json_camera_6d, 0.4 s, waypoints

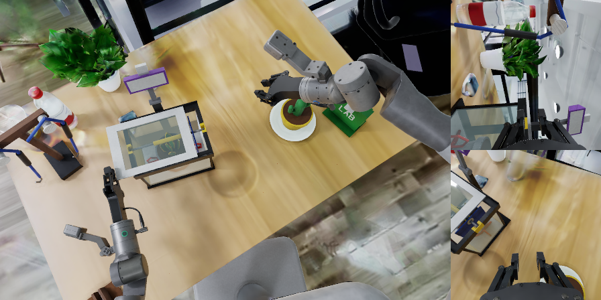R 90 -151 803, -59 -14 79, 54 -80 26, 26. L -305 58 869, -31 -91 29, -1 -30 -95, 20. Camera 1025, 0 -31 -95
{"right": {"position": [0.090, -0.151, 0.803], "rotation": [-0.595, -0.587, -0.549, 0.545, -0.797, 0.261], "gripper": 0.026}, "left": {"position": [-0.305, 0.058, 0.869], "rotation": [-0.952, 0.294, -0.088, -0.006, -0.304, -0.953], "gripper": 0.020}}

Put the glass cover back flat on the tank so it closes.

{"right": {"position": [0.090, -0.151, 0.803], "rotation": [-0.595, -0.587, -0.549, 0.545, -0.797, 0.261], "gripper": 0.026}, "left": {"position": [-0.319, 0.054, 0.862], "rotation": [-0.999, 0.047, -0.016, 0.001, -0.313, -0.950], "gripper": 0.020}}
